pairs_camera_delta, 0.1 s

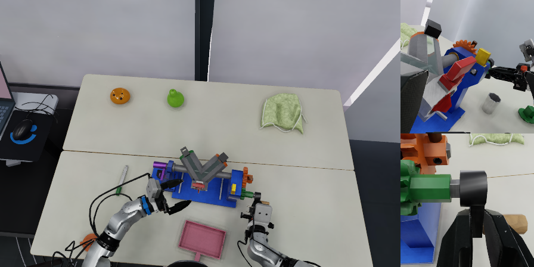R 193 233 991, 14 -63 76, 98 17 -5, 11. L -51 181 920, 93 -34 15, 33 60 -73, 81. Camera 1109, 0 -47 -88

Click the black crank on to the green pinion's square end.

R: position x=-8 y=-2 z=+0 rotation rx=+0.2 ry=-0.8 rz=-0.7 grip=-11 | L: position x=+0 y=+0 z=+0 rotation rx=+0.0 ry=+0.1 rz=+0.1 grip=+1
